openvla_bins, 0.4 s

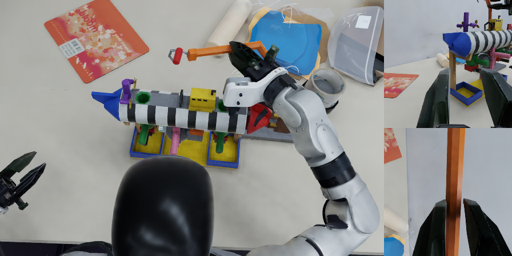R 75 -141 742, -61 -67 42, 13 -61 -78, 14. L -294 63 775, 71 -69 16, 69 63 -36, 28. Camera 893, 0 -50 -87

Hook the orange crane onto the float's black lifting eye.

130 132 126 128 126 121 0 128 128 128 128 128 128 87
